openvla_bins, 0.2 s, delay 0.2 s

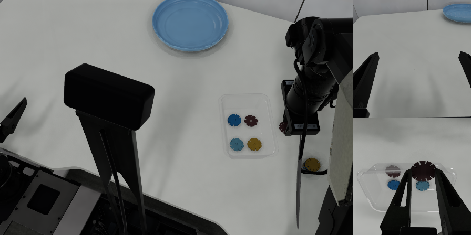R 220 15 691, -1 49 87, 1 87 -49, 29. L -343 -45 682, 40 -78 47, 91 38 -14, 97. Camera 690, 0 -49 -87

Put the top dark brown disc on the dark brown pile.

119 124 138 128 128 128 72 128 128 128 128 128 128 255
